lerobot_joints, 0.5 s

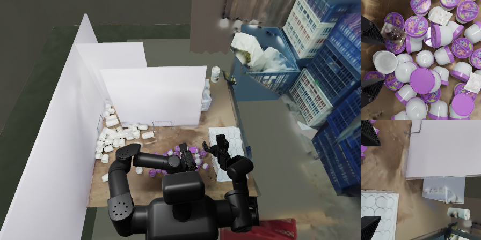R joints 1 -17 -10 -143 -48 81 -24, 478 -229 223, 81 11 -57, 13 -99 0, 108. L joints -75 17 -102 -113 156 -22 82, 313 -53 109, 6 0 -100, 23 -97 1, 60. Camera -109 13 1417, 53 -3 -85, -5 -100 0
{"right_j1.pos": 1.2, "right_j2.pos": -17.1, "right_j3.pos": -10.3, "right_j4.pos": -143.3, "right_j5.pos": -48.0, "right_j6.pos": 81.3, "right_j7.pos": -24.5, "right_grip.pos": 100, "left_j1.pos": -74.8, "left_j2.pos": 17.4, "left_j3.pos": -102.2, "left_j4.pos": -113.4, "left_j5.pos": 155.7, "left_j6.pos": -22.3, "left_j7.pos": 81.9, "left_grip.pos": 55}

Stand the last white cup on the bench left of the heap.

{"right_j1.pos": 1.2, "right_j2.pos": -17.1, "right_j3.pos": -10.3, "right_j4.pos": -143.3, "right_j5.pos": -48.0, "right_j6.pos": 81.3, "right_j7.pos": -24.5, "right_grip.pos": 100, "left_j1.pos": -75.5, "left_j2.pos": 15.5, "left_j3.pos": -107.9, "left_j4.pos": -109.9, "left_j5.pos": 156.6, "left_j6.pos": -23.1, "left_j7.pos": 75.8, "left_grip.pos": 56}
